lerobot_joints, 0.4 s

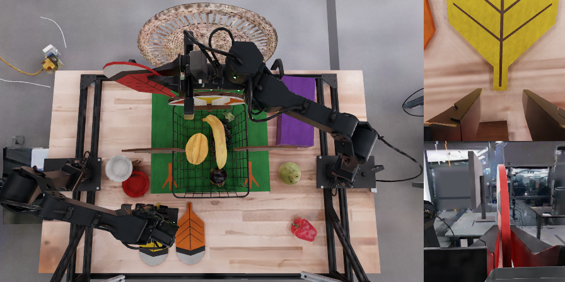R joints -27 115 110 13 -28 3, 204 116 431, -1 100 10, 100 1 0, 6. L joints -25 100 64 -53 0 70, -128 189 58, 0 0 -100, 9 100 0, 32. Camera -2 -3 920, 13 -1 -99, 0 -100 1
{"right_j1.pos": -27.2, "right_j2.pos": 115.2, "right_j3.pos": 109.5, "right_j4.pos": 12.5, "right_j5.pos": -27.5, "right_j6.pos": 2.9, "right_grip.pos": 7, "left_j1.pos": -25.3, "left_j2.pos": 99.5, "left_j3.pos": 63.6, "left_j4.pos": -53.5, "left_j5.pos": -0.1, "left_j6.pos": 69.9, "left_grip.pos": 40}

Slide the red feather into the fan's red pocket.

{"right_j1.pos": -26.9, "right_j2.pos": 114.2, "right_j3.pos": 109.1, "right_j4.pos": 6.7, "right_j5.pos": -27.5, "right_j6.pos": -0.6, "right_grip.pos": 0, "left_j1.pos": -25.3, "left_j2.pos": 99.5, "left_j3.pos": 63.6, "left_j4.pos": -53.5, "left_j5.pos": -0.1, "left_j6.pos": 69.9, "left_grip.pos": 41}
